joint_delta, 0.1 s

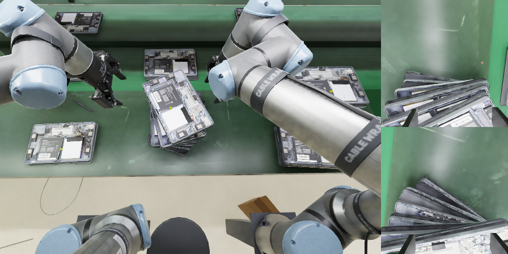R joints -59 -94 -109 -62 107 104, 468 -88 201, -9 29 -95, -95 -30 0, 88. L joints -74 -77 -118 -73 71 -70, 441 207 246, 14 -29 -95, 99 -6 16, 88. Camera 78 -2 771, 41 -2 -91, -1 -100 1

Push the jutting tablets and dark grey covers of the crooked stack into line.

L462470488519503356500
